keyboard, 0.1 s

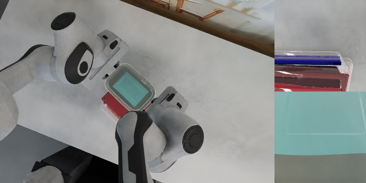R 36 779 16, -35 89 30, 68 2 73, 38. L -93 773 141, 33 89 -30, 67 0 74, 36. Camera 973, 0 100 9, 100 0 0

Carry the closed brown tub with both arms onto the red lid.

R> a1 f1 s4 L> a1 f1 s3
